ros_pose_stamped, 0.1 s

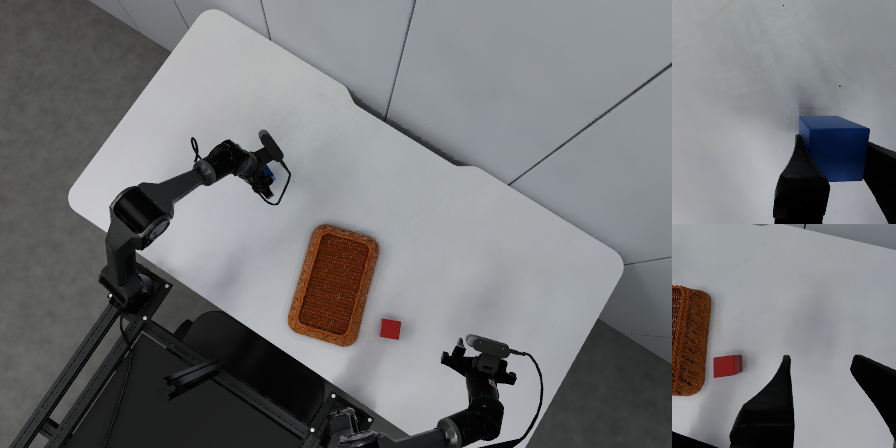R 310 -451 195, 51 14 -85, 27 -96 0, 65. L 403 212 64, 16 -7 -99, -38 -93 0, 48. Camera 211 -145 1432, 14 9 -99, 54 -84 0
right_pose: {position: {x: 0.3104, y: -0.4512, z: 0.1948}, orientation: {x: -0.952, y: -0.131, z: -0.274, w: 0.038}}
right_gripper: {position: 0.0652}
left_pose: {position: {x: 0.4035, y: 0.2116, z: 0.0638}, orientation: {x: 0.978, y: -0.193, z: 0.083, w: 0.018}}
left_gripper: {position: 0.0484}

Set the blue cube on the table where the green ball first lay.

right_pose: {position: {x: 0.3104, y: -0.4512, z: 0.1949}, orientation: {x: -0.952, y: -0.132, z: -0.274, w: 0.037}}
right_gripper: {position: 0.0656}
left_pose: {position: {x: 0.4368, y: 0.2292, z: 0.0778}, orientation: {x: 0.977, y: -0.197, z: 0.085, w: 0.012}}
left_gripper: {position: 0.0050}
